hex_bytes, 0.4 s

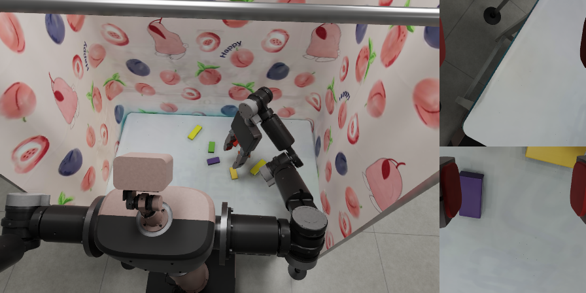R 54 1130 646, -24 97 -3, 38 6 -92, 83. L -626 869 508, 8 82 57, 83 -38 42, 105. Camera 1231, 0 85 53, 100 0 0

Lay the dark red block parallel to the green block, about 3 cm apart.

88B6F37137BDA9662739A800800800800800800000
